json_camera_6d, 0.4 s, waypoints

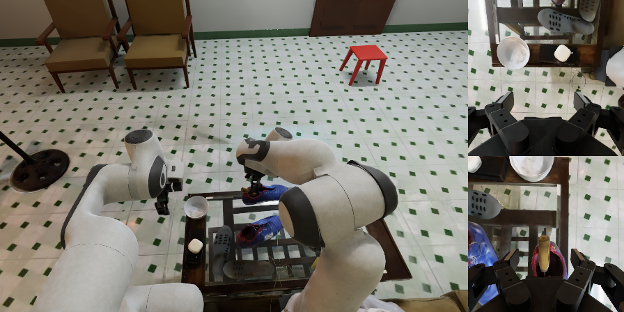R 66 126 1084, -34 64 69, -10 -75 65, 74. L -234 162 864, 2 65 76, 6 76 -65, 85. Camera 1061, -2 -65 -76
{"right": {"position": [0.066, 0.126, 1.084], "rotation": [-0.936, -0.153, -0.317, -0.096, -0.755, 0.649], "gripper": 0.074}, "left": {"position": [-0.234, 0.162, 0.864], "rotation": [0.998, -0.061, 0.023, 0.061, 0.756, -0.651], "gripper": 0.085}}

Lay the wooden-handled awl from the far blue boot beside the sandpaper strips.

{"right": {"position": [0.061, 0.139, 1.097], "rotation": [-0.937, -0.150, -0.316, -0.096, -0.757, 0.646], "gripper": 0.047}, "left": {"position": [-0.234, 0.162, 0.864], "rotation": [0.998, -0.061, 0.023, 0.061, 0.756, -0.651], "gripper": 0.085}}
